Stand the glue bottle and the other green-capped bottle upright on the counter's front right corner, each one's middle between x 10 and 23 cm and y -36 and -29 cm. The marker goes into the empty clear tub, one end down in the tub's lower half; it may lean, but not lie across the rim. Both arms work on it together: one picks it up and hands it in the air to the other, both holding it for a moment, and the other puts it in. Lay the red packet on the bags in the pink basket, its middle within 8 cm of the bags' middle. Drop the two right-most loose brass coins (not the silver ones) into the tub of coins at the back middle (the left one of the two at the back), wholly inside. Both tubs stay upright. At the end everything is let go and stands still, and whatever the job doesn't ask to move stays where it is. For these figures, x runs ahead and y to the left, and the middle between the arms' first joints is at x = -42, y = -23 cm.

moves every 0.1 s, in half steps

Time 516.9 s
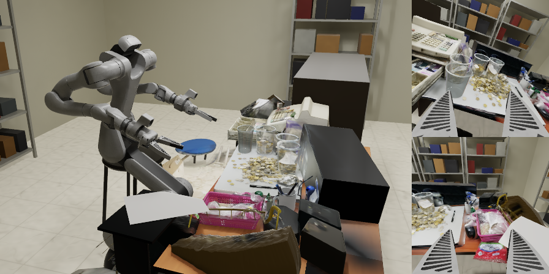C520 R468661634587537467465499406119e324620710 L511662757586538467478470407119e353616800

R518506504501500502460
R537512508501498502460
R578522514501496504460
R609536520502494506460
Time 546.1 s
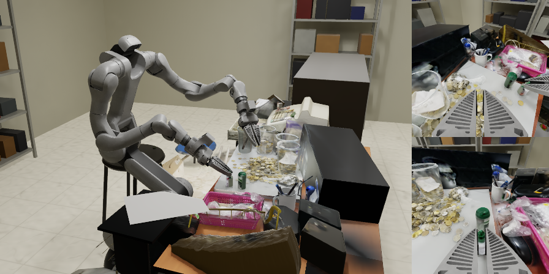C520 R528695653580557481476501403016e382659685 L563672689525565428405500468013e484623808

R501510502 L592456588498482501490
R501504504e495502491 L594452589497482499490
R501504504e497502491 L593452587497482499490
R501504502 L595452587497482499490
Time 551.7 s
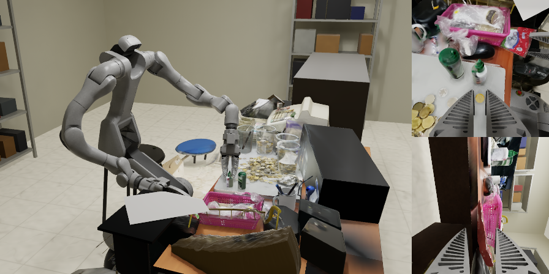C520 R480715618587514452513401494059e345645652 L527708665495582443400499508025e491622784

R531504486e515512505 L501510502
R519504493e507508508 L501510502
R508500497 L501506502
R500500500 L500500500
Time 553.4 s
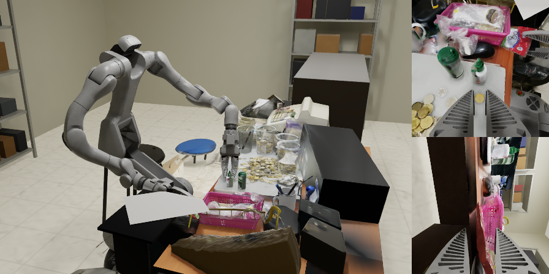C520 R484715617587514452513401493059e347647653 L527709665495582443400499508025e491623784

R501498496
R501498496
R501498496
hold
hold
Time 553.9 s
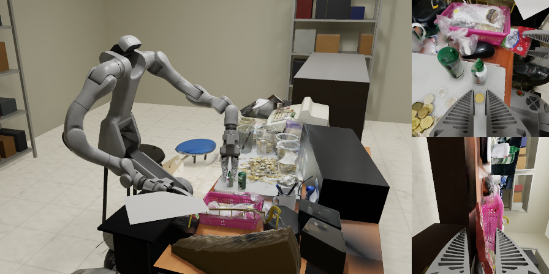C520 R484715617587514452513401493059e347647652 L527709665495582443400499508025e491623784

hold
hold
R500500500500500500460 L501502502500502500482
R500500500500500500460 L501502502500502500482
R500500500500500500467 L498502501500500500494
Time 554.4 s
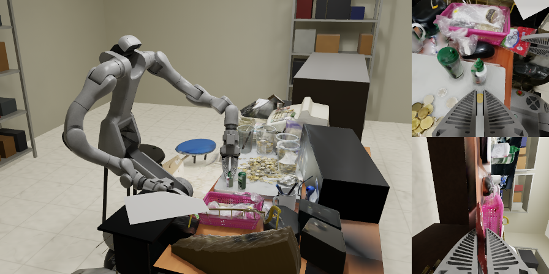C520 R484715617587514452513401493016e347647652 L527709665495582442400499508013e491623784

R500500500500500500489 L501502502500500500495
R500500500500500500492 L501484502498500501495
R500500500500500500492 L501466502494500502490
R495492517500500500492 L504422505488500502490
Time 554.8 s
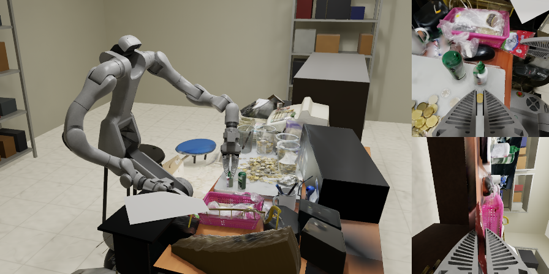C520 R484714617587514452512401494015e347646652 L528704665495580440400499508013e491622787

R491482535 L504392511482500502490
R490448555501496504490 L533390533483492500490
R492414565504494505490 L553404553487484500490
R511388530505490507490 L575430571491480499490
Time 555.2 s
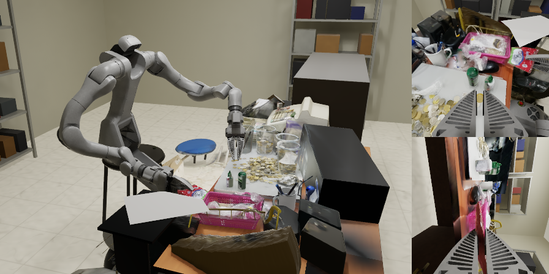C520 R484700626588516454515401493014e343642648 L538682672500573431400501500013e490620798

R528382496503488509490 L586450579494478500490
R565408451501486508490 L591460582496476499490
R590452427503486509490 L594460583496474499490
R607476419503484508490 L596462582496474499490
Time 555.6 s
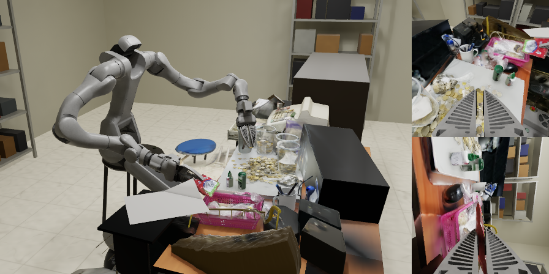C520 R498685614590523462522403492014e348633631 L557673689514570430402502483013e488617807

R610480417502484506490e560488448 L598462581496474499490
R608500416503486508490e566504465 L598460581494474500490
R605518421503488508490 L598458581494474500490
R587526441502492506490 L600456581493474498490
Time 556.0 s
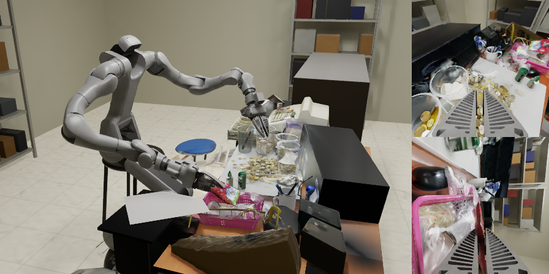C520 R517686599591528470527404493014e359632623 L575666704525568431406501467013e487614812

R565534463503494503490 L601454578493474498490
R541532485 L605486572493474498490
R525524493 L609510567492472496490
R511516502 L590544548493474498490
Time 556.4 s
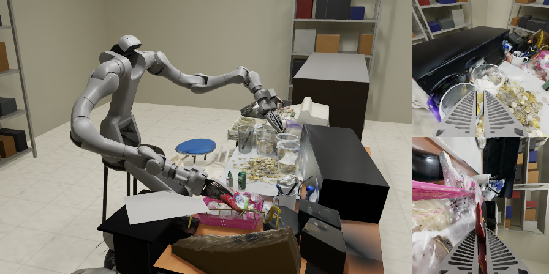C520 R526692593591530472529405492014e367637624 L599665721541564435415501447013e488612812

R504510505 L570564528495478498490
R500508506 L543556512496486499490
R498508507 L525536504496492499490
R498506507 L515512501
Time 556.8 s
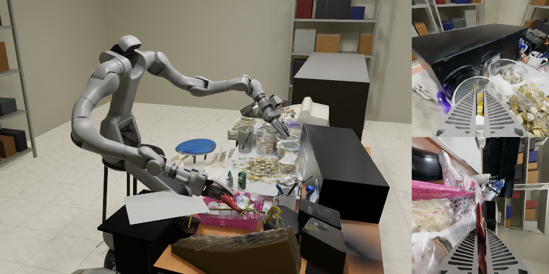C520 R527692593591530472529404492014e368637624 L607674725548562438421500439013e488616808

R500506506 L506504498
R500506506 L504498499
R499504504 L502496499
L501496497
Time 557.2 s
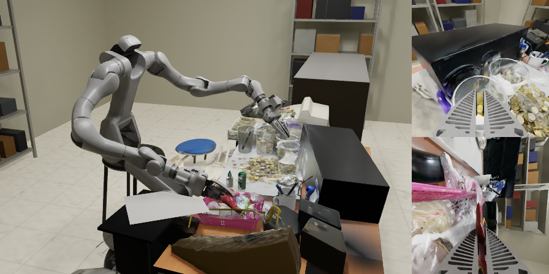C520 R527693594591530473529405492014e368638624 L608675725548562438421499439013e488616808

L501496497
L501496497
L501496497
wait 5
R500500500500500500523 L500498500500500500514
R498500501500500500523 L500498500500500500509
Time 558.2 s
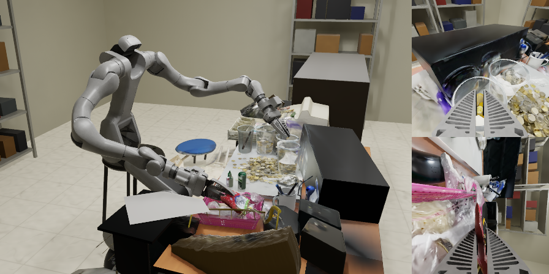C520 R527693594592530473529405492026e368637624 L608674724548562438421500439017e488616808

R498500501500500500517 L491482499500500500507
L482468496
R479494506 L457440505
R459490511 L438416512
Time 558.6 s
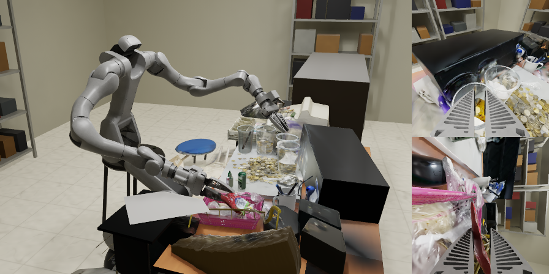C520 R524692596592529474528404492035e365636624 L603663724549561437421500439021e486616812

R430472517 L439426543
R410454528 L446446567
R428468530 L462472559
R451488524 L474492539
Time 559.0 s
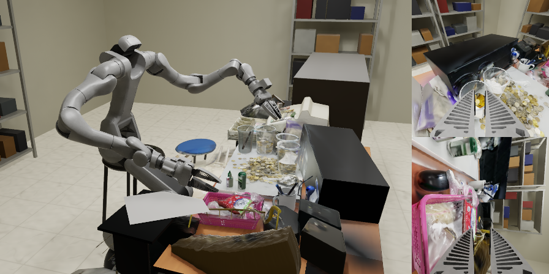C520 R512683600592529473528404492035e355626620 L595651735549561438421501438021e481614821

R477492506e478490504 L483502519
R490502502e486504509 L489506506
R494508502 L490506497
L490506497
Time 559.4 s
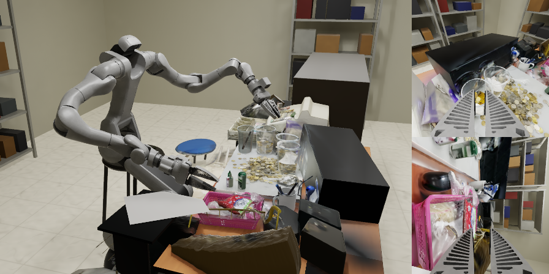C520 R510682601592530473529405492035e353624620 L594651737549561438421501438021e480614822

L492506496
L496502499
hold
hold
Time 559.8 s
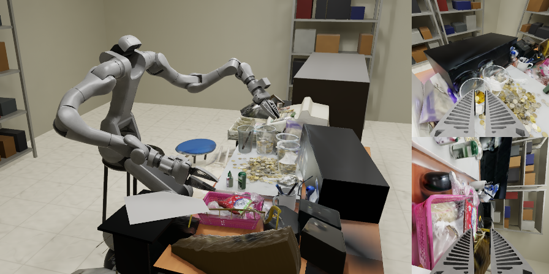C520 R510682601592530473529405492035e353624621 L594651736548561438421500439021e480614823

hold
hold
hold
hold
